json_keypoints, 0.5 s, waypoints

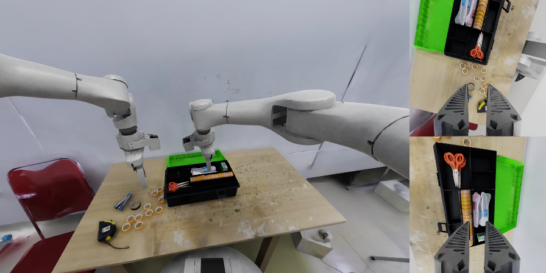R 477 8 163, 26 -9 -96, 96 14 25, 44. L 348 288 187, 0 0 -100, -91 -41 0, 57. Base. Camera -120 26 673, 87 0 -50, -1 -100 -1
{"right": {"points": [445.9, 18.9, 278.7, 446.2, 3.4, 155.5, 508.0, 12.5, 171.3]}, "left": {"points": [347.3, 288.5, 307.1, 312.5, 272.3, 187.1, 382.7, 304.2, 187.2]}, "base": [0.0, 0.0, 0.000]}

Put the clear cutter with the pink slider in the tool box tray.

{"right": {"points": [434.6, -30.8, 305.8, 428.1, -47.9, 180.5, 505.0, -36.9, 200.8]}, "left": {"points": [347.4, 288.6, 307.1, 311.9, 272.1, 187.1, 383.2, 304.5, 187.1]}, "base": [0.0, 0.1, 0.000]}
